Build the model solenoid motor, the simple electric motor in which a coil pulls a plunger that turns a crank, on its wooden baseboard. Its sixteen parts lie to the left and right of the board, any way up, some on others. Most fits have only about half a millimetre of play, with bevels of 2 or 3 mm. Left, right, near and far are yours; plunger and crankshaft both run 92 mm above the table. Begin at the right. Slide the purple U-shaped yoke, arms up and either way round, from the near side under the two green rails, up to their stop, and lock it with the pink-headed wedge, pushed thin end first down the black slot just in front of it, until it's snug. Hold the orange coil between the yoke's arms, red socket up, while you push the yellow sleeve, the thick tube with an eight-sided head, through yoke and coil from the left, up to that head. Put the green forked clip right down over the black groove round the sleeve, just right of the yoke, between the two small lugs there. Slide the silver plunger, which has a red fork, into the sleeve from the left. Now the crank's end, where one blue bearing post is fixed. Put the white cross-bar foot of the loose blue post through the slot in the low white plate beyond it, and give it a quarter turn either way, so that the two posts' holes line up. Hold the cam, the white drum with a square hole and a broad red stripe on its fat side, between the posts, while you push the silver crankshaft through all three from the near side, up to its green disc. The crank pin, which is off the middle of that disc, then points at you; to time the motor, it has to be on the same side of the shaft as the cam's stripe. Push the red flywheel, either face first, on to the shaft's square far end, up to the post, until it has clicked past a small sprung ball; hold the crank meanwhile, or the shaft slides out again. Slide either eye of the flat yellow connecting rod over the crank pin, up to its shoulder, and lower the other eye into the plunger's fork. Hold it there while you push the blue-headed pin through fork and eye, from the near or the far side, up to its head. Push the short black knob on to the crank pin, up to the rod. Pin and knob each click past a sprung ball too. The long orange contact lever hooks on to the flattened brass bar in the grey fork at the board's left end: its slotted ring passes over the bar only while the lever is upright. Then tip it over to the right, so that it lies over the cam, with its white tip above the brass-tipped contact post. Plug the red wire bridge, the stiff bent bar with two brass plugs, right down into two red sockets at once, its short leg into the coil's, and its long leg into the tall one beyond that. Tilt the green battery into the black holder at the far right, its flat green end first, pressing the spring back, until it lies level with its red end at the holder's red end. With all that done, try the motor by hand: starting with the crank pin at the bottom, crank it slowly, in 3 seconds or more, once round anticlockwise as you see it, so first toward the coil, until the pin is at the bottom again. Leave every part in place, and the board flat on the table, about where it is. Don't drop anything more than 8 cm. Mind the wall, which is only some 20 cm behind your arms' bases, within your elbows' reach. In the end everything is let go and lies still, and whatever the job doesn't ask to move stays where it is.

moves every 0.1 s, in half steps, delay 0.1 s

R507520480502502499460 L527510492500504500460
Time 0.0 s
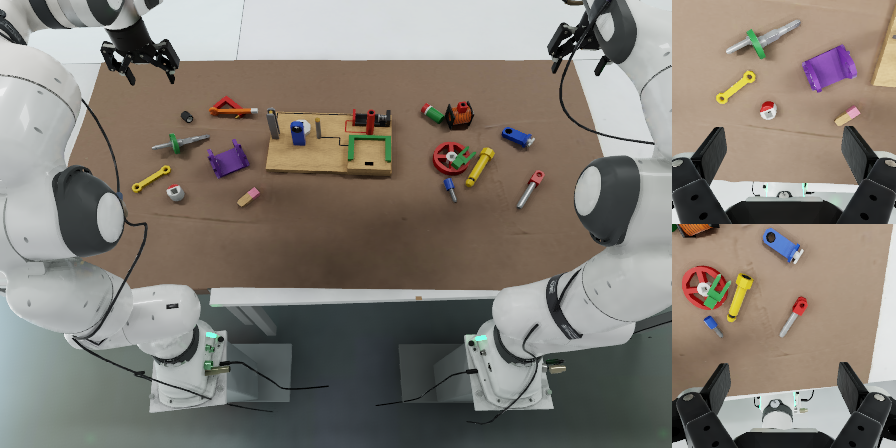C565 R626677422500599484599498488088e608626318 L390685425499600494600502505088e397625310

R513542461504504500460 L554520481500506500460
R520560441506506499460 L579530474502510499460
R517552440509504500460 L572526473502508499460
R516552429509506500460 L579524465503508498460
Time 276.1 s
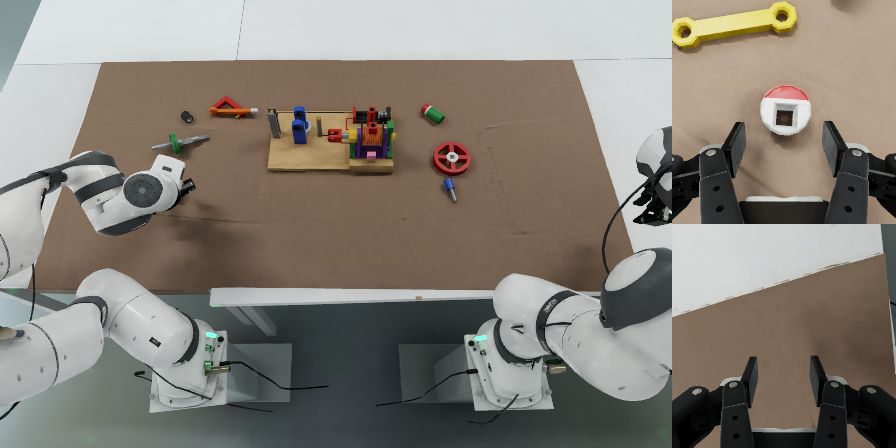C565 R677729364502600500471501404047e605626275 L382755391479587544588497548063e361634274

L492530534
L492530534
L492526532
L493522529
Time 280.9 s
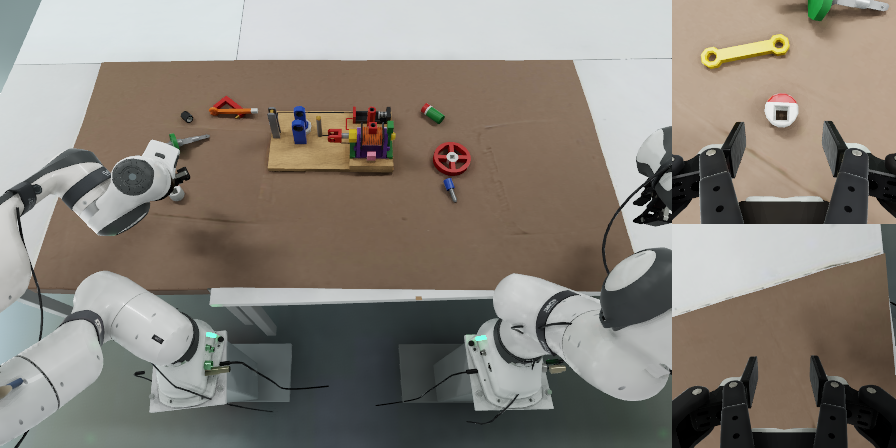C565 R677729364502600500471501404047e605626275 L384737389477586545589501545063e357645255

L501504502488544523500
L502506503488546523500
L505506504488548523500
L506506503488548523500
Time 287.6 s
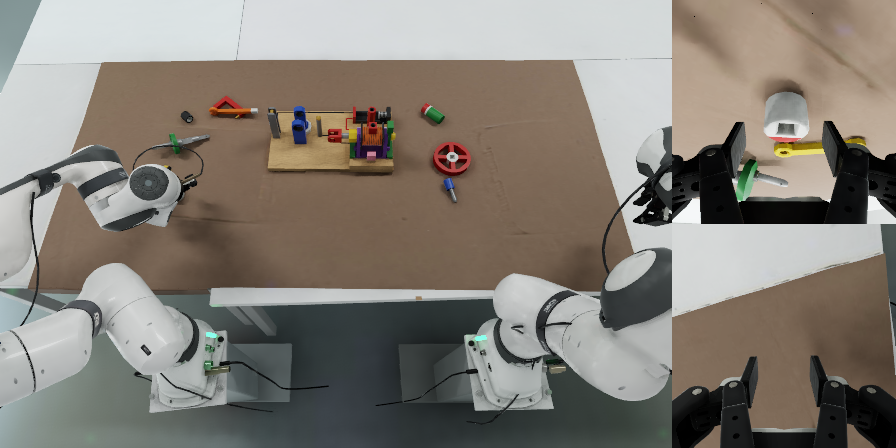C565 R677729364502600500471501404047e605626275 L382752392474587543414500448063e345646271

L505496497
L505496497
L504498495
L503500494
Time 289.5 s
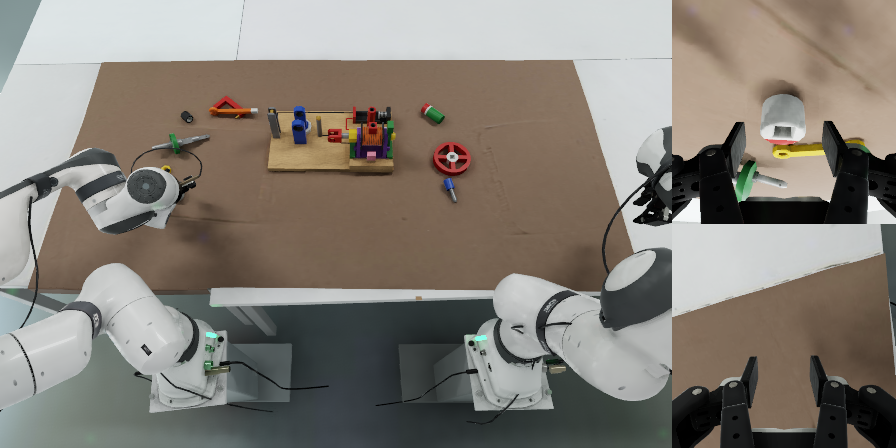C565 R677729364502600500471501404047e605626275 L381753391475587544414501449063e343648270

L495532528
L492530532
L491532530
L490532531
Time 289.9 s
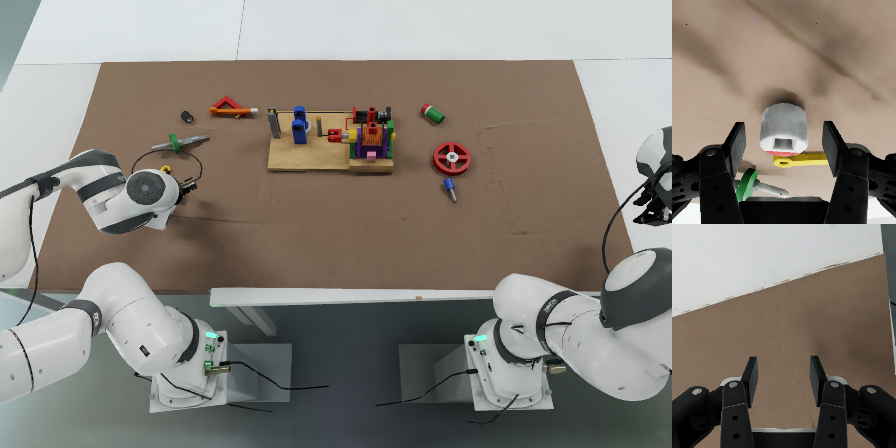C565 R677729364502600500471501404047e605626275 L381756392477587544414502450063e342648272

L489532529
L491528528e538450568
L491522525e538454559
L490516524
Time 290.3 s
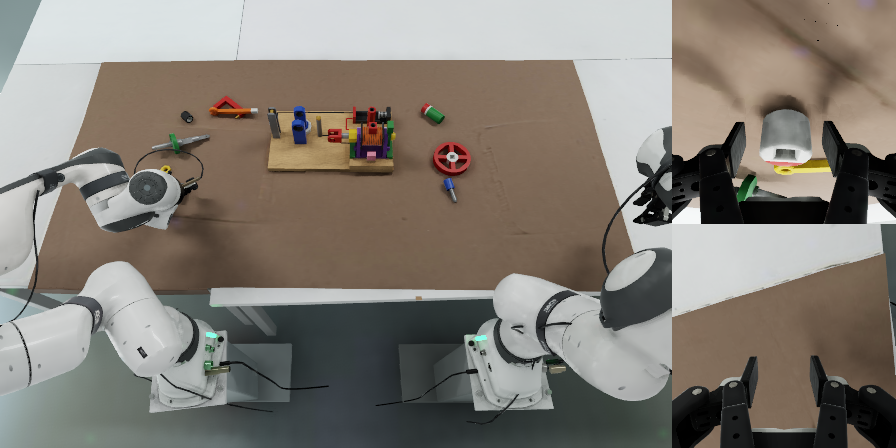C565 R677729364502600500471501404047e605626275 L381758393477587543414502450063e342646276

L489514522
L490512519
L492512514
L490514508
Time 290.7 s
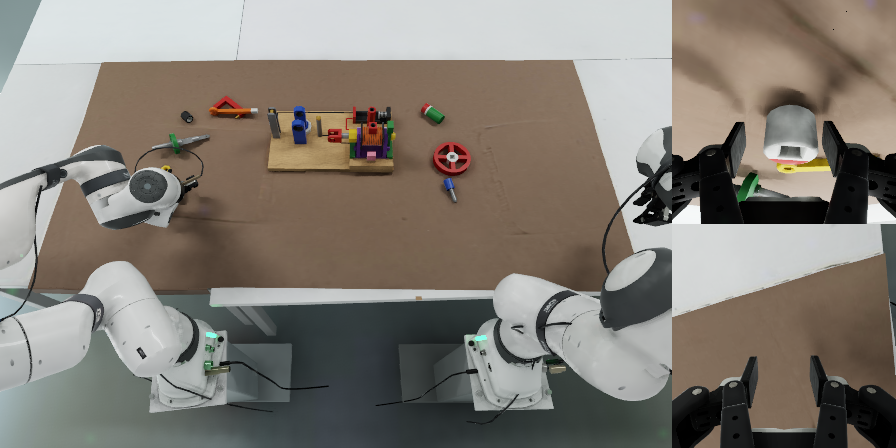C565 R677729364502600500471501404047e605626275 L381758396477587544414503449063e344644279

L491514500
L491510496
L494506494
L497502495
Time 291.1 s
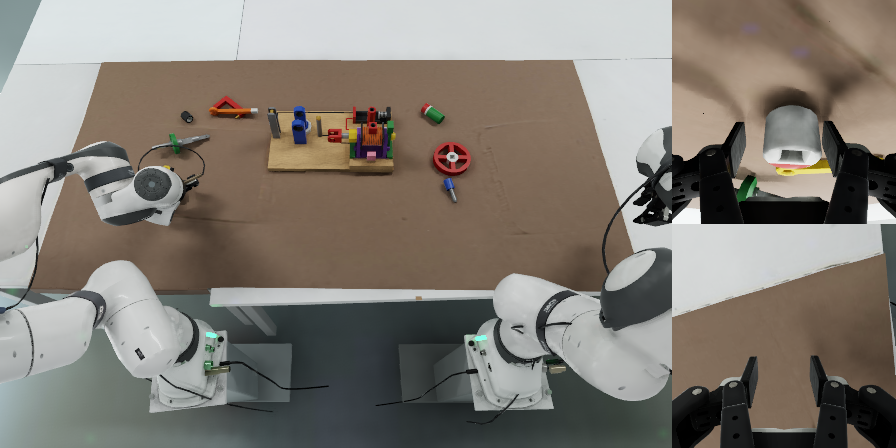C565 R677729364502600500471501404047e605626275 L380760397475586543414501449063e346641283

L500498496
L501498497
L501498497
hold
L502498499
L500500500
L501500502
L505490497
L509478491
L513462482
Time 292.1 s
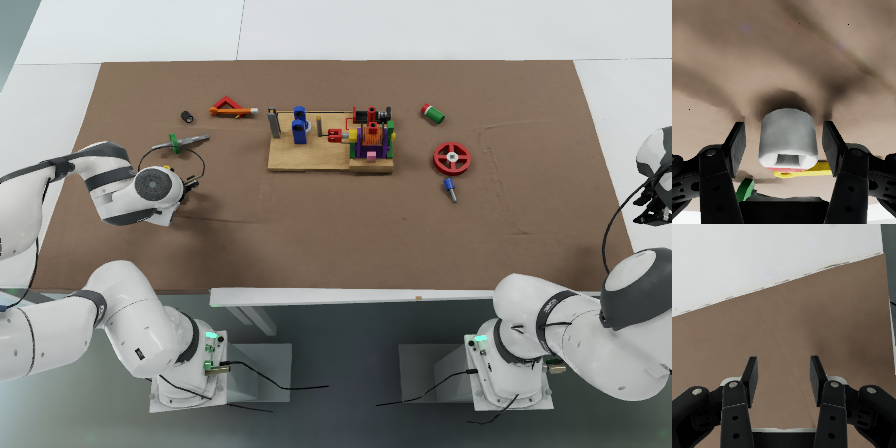C565 R677729364502600500471501404047e605626275 L380760396474586543414500449063e347640283

L517446472
L519432460e492538392
L519420453e484554376
L517398452
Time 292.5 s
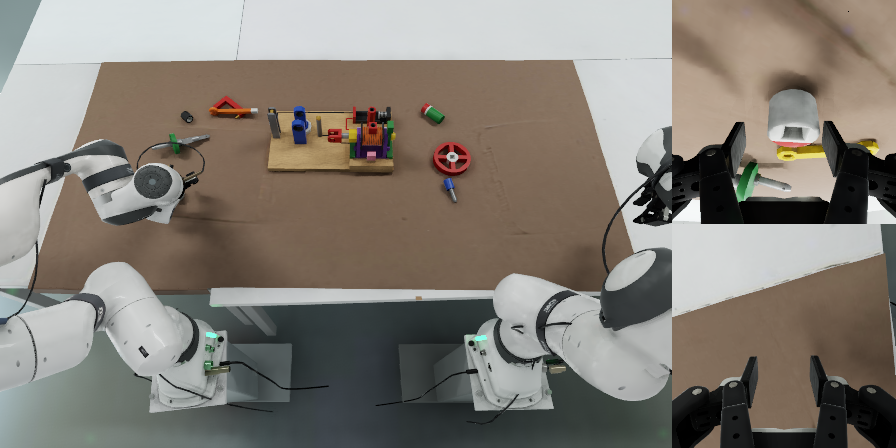C565 R677729364502600500471501404047e605626275 L381754396473586544415500448063e349641277

L517378452
L514406460
L513442465500504496500
L511480466497504495500
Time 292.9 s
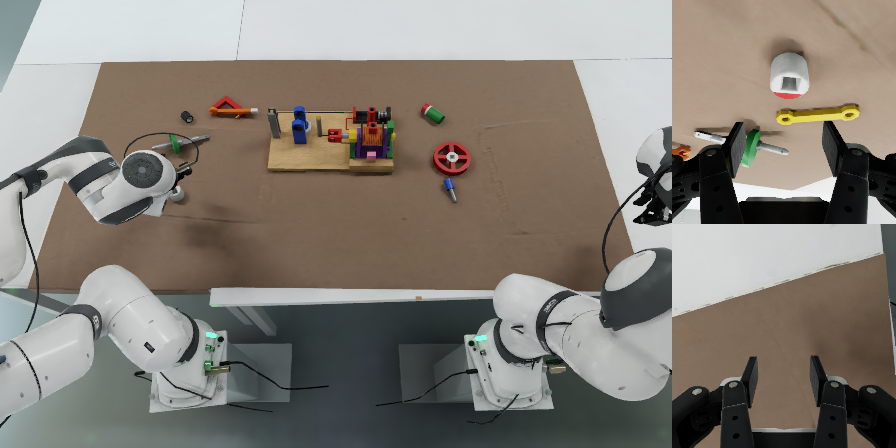C565 R677729364502600500471501404047e605626275 L382738394472585545415500447063e347647264

L512502468494504497500
L511506471494504497500
L509506475493504499500
L507500480495504498500
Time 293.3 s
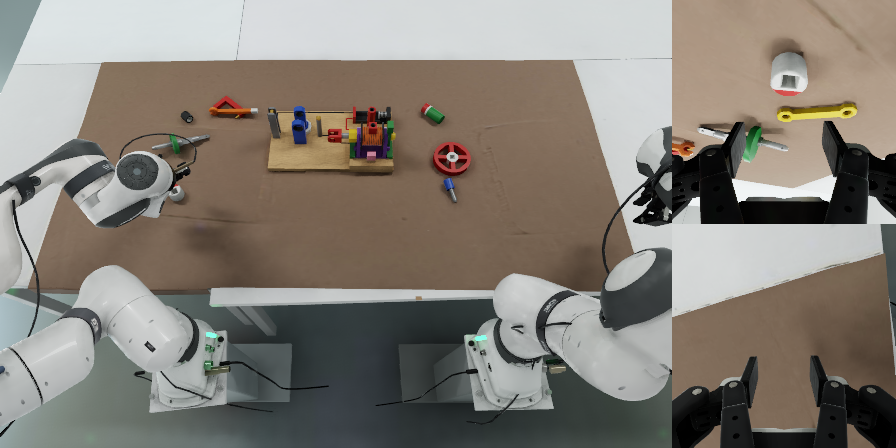C565 R677729364502600500471501404047e605626275 L383737392474586545415501448063e346650261

L504496486
L501494493
L500496496
hold
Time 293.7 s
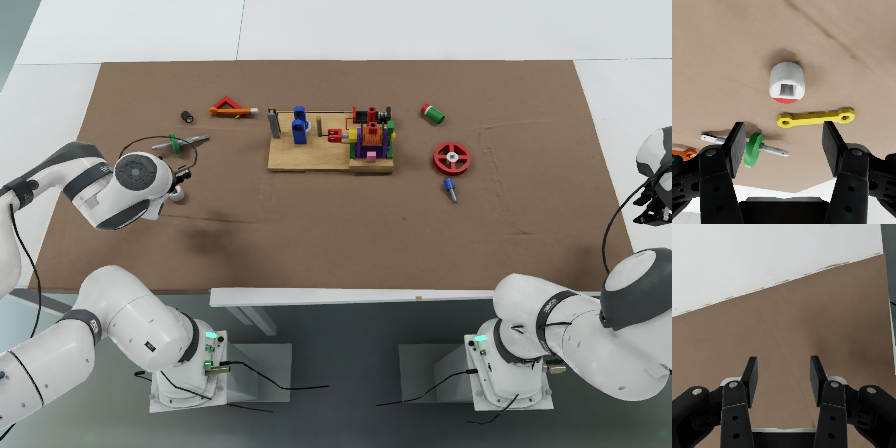C565 R677729364502600500471501404047e605626275 L384737390475587543414501449063e345652259

hold
hold
hold
hold
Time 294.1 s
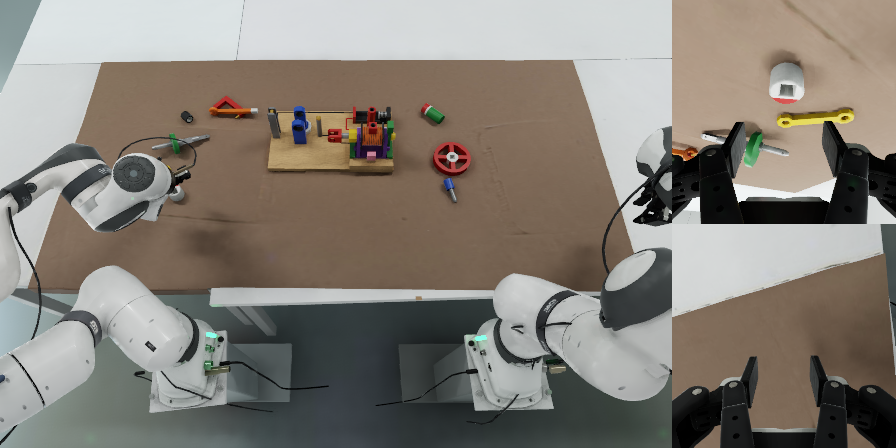C565 R677729364502600500471501404047e605626275 L384737389475587544414501449063e345653258

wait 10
L499502503504484495500
L499504503509470488500
L499504503514458483500
L499504503515452482500
L499506503515450482500
